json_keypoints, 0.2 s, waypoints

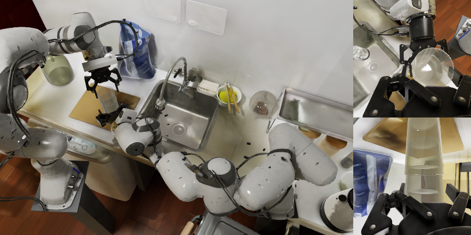R 291 288 147, 79 51 -35, -54 84 1, 89. L 291 273 243, -49 -22 -84, -41 91 1, 88. Camera -428 -56 1222, 53 2 -85, 4 -100 0
{"right": {"points": [197.2, 226.8, 188.7, 321.0, 242.7, 146.4, 262.0, 334.1, 147.9]}, "left": {"points": [349.8, 298.3, 344.2, 268.4, 321.8, 243.5, 313.1, 223.2, 242.5]}}

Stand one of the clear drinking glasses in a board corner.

{"right": {"points": [197.6, 219.5, 226.4, 320.6, 232.3, 181.0, 263.2, 324.5, 181.3]}, "left": {"points": [337.2, 299.8, 340.8, 259.8, 323.3, 236.9, 305.6, 225.1, 237.1]}}
